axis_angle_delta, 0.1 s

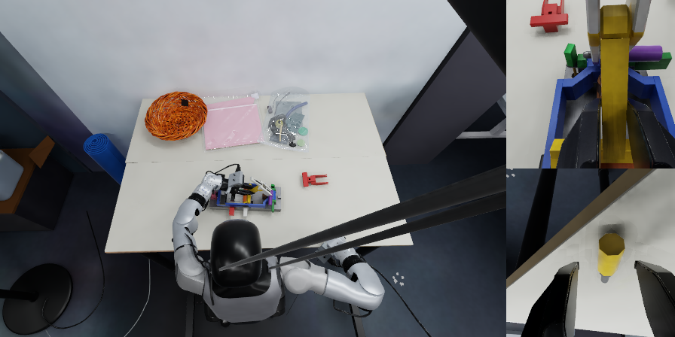R 141 -351 23, 29 -33 -90, 76 65 0, 36. L 331 -36 94, -10 -91 -39, -99 10 0, 14. Camera -104 -33 1046, 49 -1 -87, -5 -100 -2

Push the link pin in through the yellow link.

right position: 0.2 -0.3 -0.6; rotation: -0.81 -0.46 0.36 0.7; gripper: 3.6
left gripper: 1.0
